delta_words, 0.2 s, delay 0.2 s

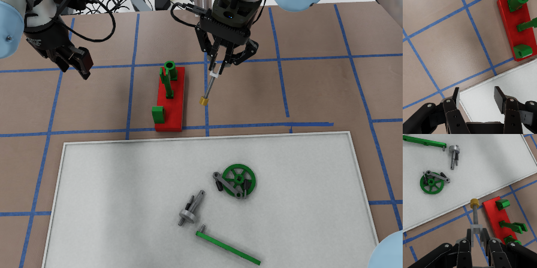R 17 530 401, -24 95 -19, -91 -15 38, 21. L -318 554 416, 0 100 0, 92 0 -40, 57. Camera 792, -3 91 41, 100 4 0

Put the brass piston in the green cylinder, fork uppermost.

R left 14 down 17 away 23 tipaway 6 ccw 3 tipright 3 close 21 L right 0 tipaway 0 close 1
